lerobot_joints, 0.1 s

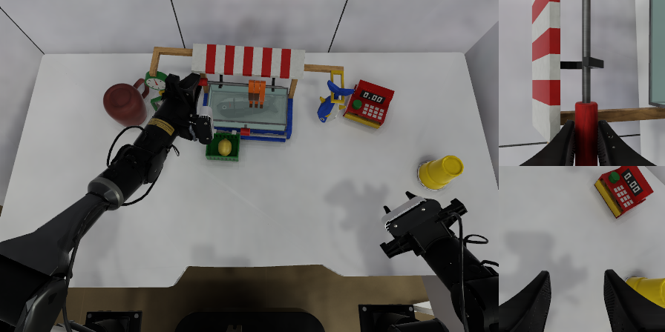R joints 6 45 -33 -2 37 -32, 239 -283 168, 71 8 -70, 48 -78 40, 39. L joints -21 104 -64 1 -24 86, 502 107 177, 90 -38 -23, -25 2 -97, 16. Camera 127 2 757, 31 -1 -95, -2 -100 0
{"right_j1.pos": 6.1, "right_j2.pos": 44.6, "right_j3.pos": -33.2, "right_j4.pos": -2.4, "right_j5.pos": 36.5, "right_j6.pos": -31.7, "right_grip.pos": 39, "left_j1.pos": -21.4, "left_j2.pos": 103.8, "left_j3.pos": -63.7, "left_j4.pos": 1.3, "left_j5.pos": -24.1, "left_j6.pos": 86.1, "left_grip.pos": 16}

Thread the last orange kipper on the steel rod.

{"right_j1.pos": 6.1, "right_j2.pos": 44.6, "right_j3.pos": -33.2, "right_j4.pos": -2.4, "right_j5.pos": 36.5, "right_j6.pos": -31.7, "right_grip.pos": 39, "left_j1.pos": -21.0, "left_j2.pos": 104.4, "left_j3.pos": -63.9, "left_j4.pos": 1.7, "left_j5.pos": -24.2, "left_j6.pos": 85.8, "left_grip.pos": 0}
